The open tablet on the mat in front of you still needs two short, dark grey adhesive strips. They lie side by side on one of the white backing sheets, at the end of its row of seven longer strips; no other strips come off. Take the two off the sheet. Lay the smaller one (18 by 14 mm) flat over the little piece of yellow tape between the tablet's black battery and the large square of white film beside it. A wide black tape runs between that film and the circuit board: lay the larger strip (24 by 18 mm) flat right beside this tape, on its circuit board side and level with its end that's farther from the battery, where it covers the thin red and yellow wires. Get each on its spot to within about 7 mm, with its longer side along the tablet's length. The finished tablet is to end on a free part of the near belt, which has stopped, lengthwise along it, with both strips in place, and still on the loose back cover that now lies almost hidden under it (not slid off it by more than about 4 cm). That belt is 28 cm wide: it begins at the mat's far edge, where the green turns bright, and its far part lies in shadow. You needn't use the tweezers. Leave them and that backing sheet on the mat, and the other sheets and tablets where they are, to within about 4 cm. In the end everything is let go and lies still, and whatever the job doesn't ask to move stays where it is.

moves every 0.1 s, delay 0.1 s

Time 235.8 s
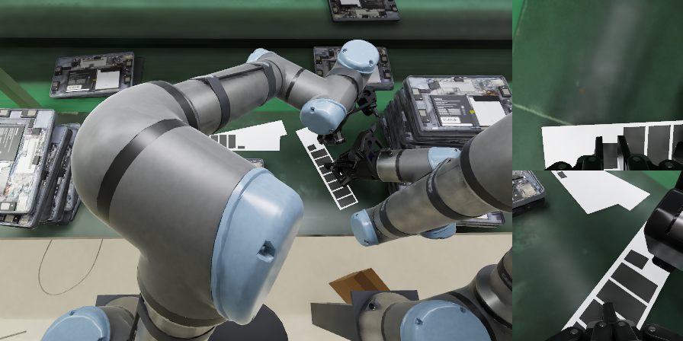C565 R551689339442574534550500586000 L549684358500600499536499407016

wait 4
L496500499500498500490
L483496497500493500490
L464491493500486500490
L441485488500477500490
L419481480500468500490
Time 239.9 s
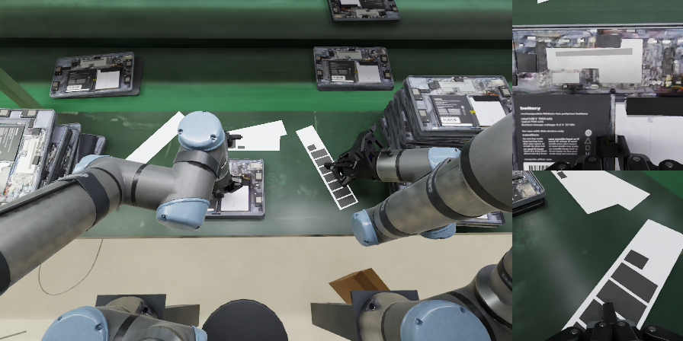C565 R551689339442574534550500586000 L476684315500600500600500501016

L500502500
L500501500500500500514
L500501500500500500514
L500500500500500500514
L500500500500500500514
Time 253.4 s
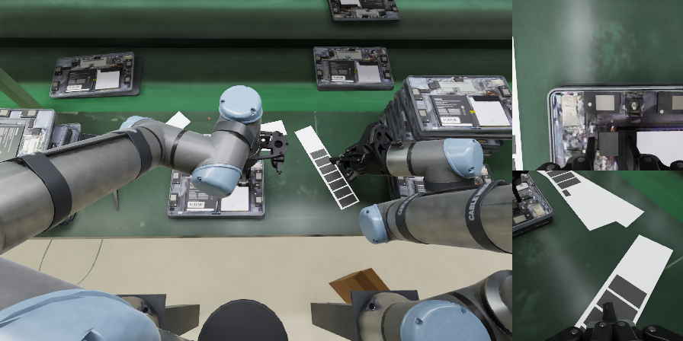C565 R552678338442574534550500586000 L493683328500600499501499400030

L500493500501500500540
L500494500501500500540
L500494501501500500533
L500494501500500500519
L500494501500500500518
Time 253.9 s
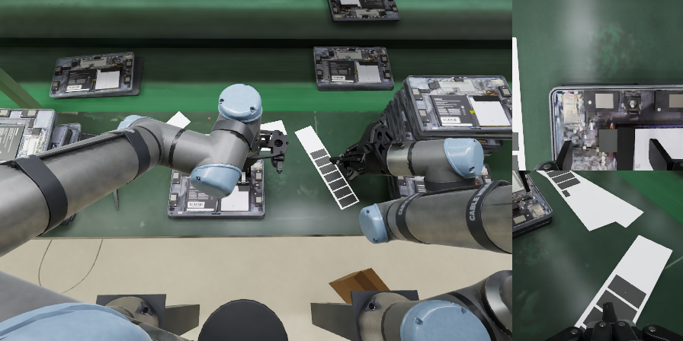C565 R552678338442574534550500586000 L492682328500600500501500400074

L500494501500500500510
L500494501
L500494501
L500494501
L500494500
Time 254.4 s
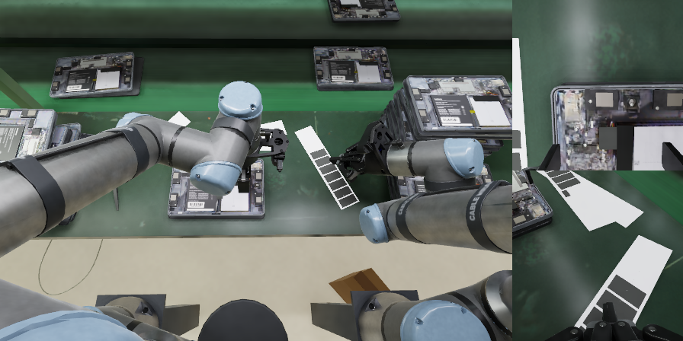C565 R552678338442574534550500586000 L492680328500600499501499400088

L500495500
L500496500
L500497501
L500497501
L500498501
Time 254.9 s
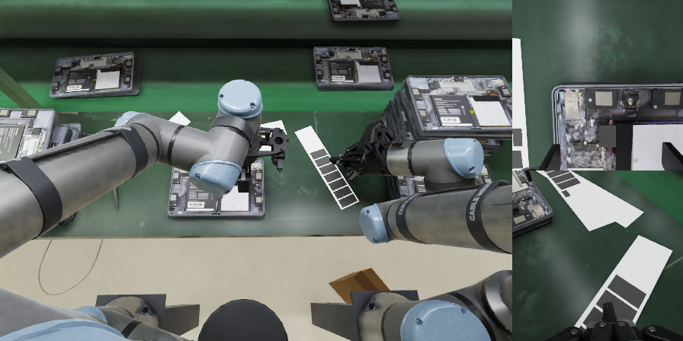C565 R552678338442574534550500586000 L492679328500600499501499400088

hold
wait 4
L493501501
L472502504
L444505506499500499500
L413508504499500497500
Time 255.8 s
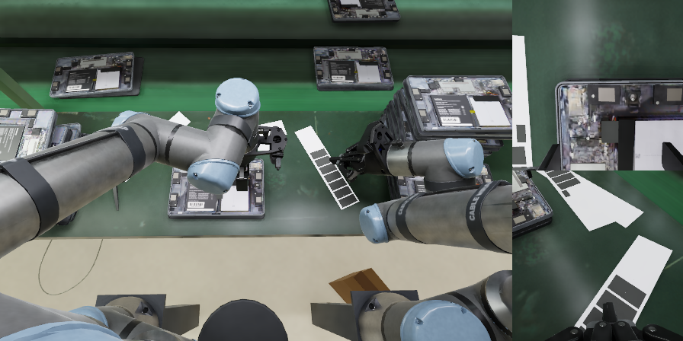C565 R552678338442574534550500586000 L490679329500600500501500400088

L389511499499500496500
L375513491499499495500
L401511489500499496500
L403512481500499496500
L412513475501499496500
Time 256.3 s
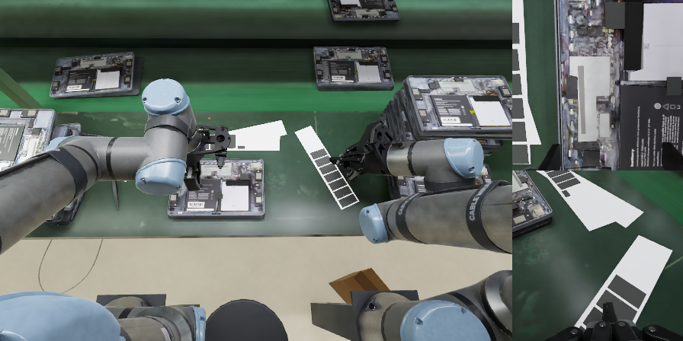C565 R552678338442574534550500586000 L460682330504600499501499400088

L420513472501500496500
L437511475501500497500
L458508481
L476505488
L488503493
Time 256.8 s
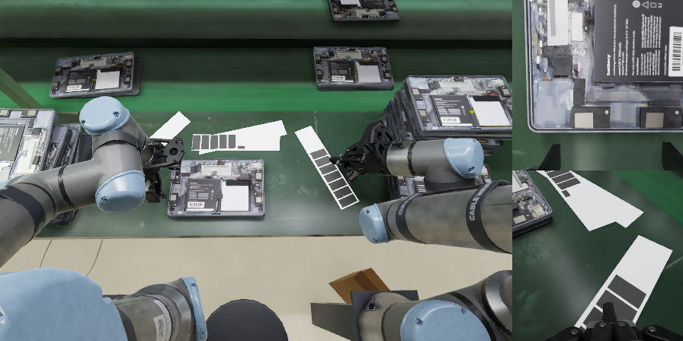C565 R552678338442574534550500586000 L438685323507600500502500400088

L495502496
L498501497
hold
hold
hold
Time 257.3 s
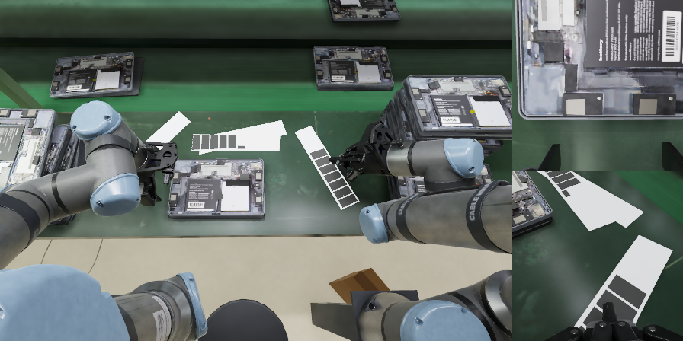C565 R552678338442574534550500586000 L436685322508600500502500400088

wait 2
R497501500499499499500
R490505501498498497500
R480509501495495494500
R468513501493491490500
R456516498491487485500
R445517494490484481500
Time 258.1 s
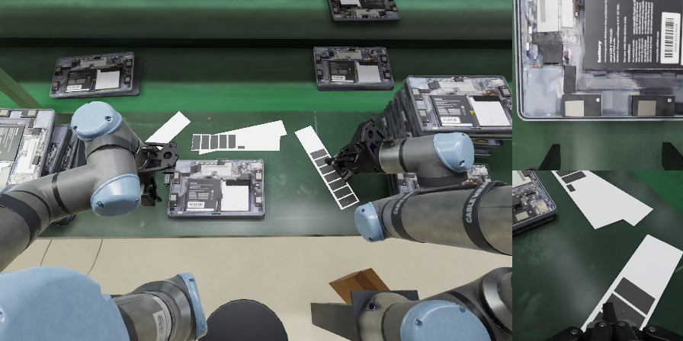C565 R548680338444578529547501588000 L436685321508600500502500400088

R438516488490480477500
R434514481491478474500
R434509475492476472500
R436503469494474471500
R442497466495474471500
